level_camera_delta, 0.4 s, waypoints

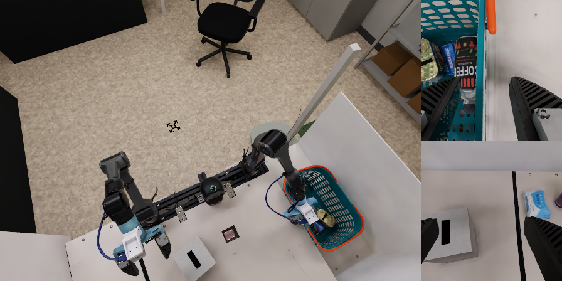R -198 861 -53, 37 62 -69, -89 1 -46, 93. L 442 1168 120, 31 85 -42, -90 12 -42, 52. Camera 1352, 0 91 42, 100 0 0

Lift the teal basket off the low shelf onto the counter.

L506516491500500500499
